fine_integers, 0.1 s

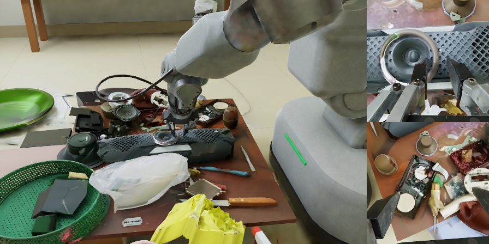R 274 -321 184, 17 47 -87, 94 -34 0, 95. L 377 -26 82, 0 -52 -85, -100 0 0, 25. Camera 465 834 613, -10 -86 -49, -99 12 0
27396,-32075,18357,-22768,-15957,-6017,9457,37694,-2604,8197,19100,-19157,5352,2453

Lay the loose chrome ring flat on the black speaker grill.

27385,-32069,18330,-22758,-15967,-6029,9468,37795,-2140,11277,19040,-19100,5407,3991
